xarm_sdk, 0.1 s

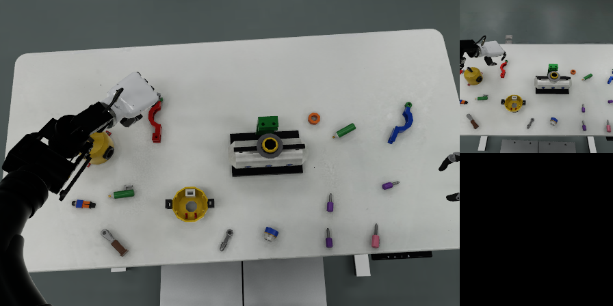R 331 -374 220, -6 72 -69, 99 13 4, 46, tips -42 119 190, -43 181 205, -49 122 151, -69 128 142, -89 134 133. L 544 222 69, 8 -14 -99, 67 -72 16, 29, tips 37 96 198, 41 160 211, 44 111 155, 65 115 148, 87 119 142. Camera 158 27 959, 30 0 -95, 0 -100 0
right.set_servo_cartesian([331.0, -373.7, 219.9, 176.7, -45.9, 99.6])
right.set_gripper_position(411)
right.move_thumb(-42.2, 118.6, 189.6)
right.move_index(-42.9, 181.0, 204.6)
right.move_middle(-49.2, 121.8, 151.4)
right.move_ring(-68.9, 128.0, 141.6)
right.move_little(-88.7, 134.4, 132.8)
left.set_servo_cartesian([544.0, 221.8, 69.1, 170.9, 2.2, 42.6])
left.set_gripper_position(239)
left.move_thumb(37.4, 96.1, 198.0)
left.move_index(40.7, 160.5, 210.5)
left.move_middle(43.8, 111.4, 154.9)
left.move_ring(65.5, 115.3, 148.4)
left.move_little(87.0, 118.6, 142.2)

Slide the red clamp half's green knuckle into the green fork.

right.set_servo_cartesian([331.2, -374.0, 220.1, 176.8, -45.9, 99.6])
right.set_gripper_position(456)
right.move_thumb(-42.2, 119.4, 189.4)
right.move_index(-43.0, 180.7, 204.6)
left.set_servo_cartesian([543.3, 219.4, 65.5, 172.2, -0.2, 39.7])
left.set_gripper_position(228)
left.move_thumb(37.4, 95.9, 198.1)
left.move_index(40.7, 160.6, 210.5)
